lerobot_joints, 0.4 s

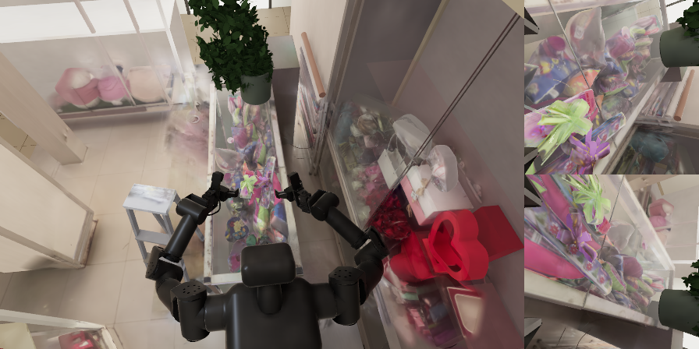R joints -38 -42 43 -102 -65 41 -20, 596 -135 101, 77 35 -53, 42 -91 1, 106. L joints -38 36 -34 -96 50 50 3, 622 144 108, 72 -43 -54, -51 -86 0, 107. Camera -114 11 1312, 54 -3 -84, -9 -100 -3
{"right_j1.pos": -37.6, "right_j2.pos": -41.9, "right_j3.pos": 43.0, "right_j4.pos": -102.3, "right_j5.pos": -65.2, "right_j6.pos": 41.0, "right_j7.pos": -20.4, "right_grip.pos": 100, "left_j1.pos": -38.2, "left_j2.pos": 35.6, "left_j3.pos": -34.2, "left_j4.pos": -96.2, "left_j5.pos": 50.5, "left_j6.pos": 50.2, "left_j7.pos": 3.3, "left_grip.pos": 100}

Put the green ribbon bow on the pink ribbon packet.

{"right_j1.pos": -37.6, "right_j2.pos": -41.9, "right_j3.pos": 43.0, "right_j4.pos": -102.3, "right_j5.pos": -65.2, "right_j6.pos": 41.0, "right_j7.pos": -20.4, "right_grip.pos": 100, "left_j1.pos": -33.9, "left_j2.pos": 39.9, "left_j3.pos": -32.2, "left_j4.pos": -99.8, "left_j5.pos": 51.0, "left_j6.pos": 47.6, "left_j7.pos": 2.6, "left_grip.pos": 100}
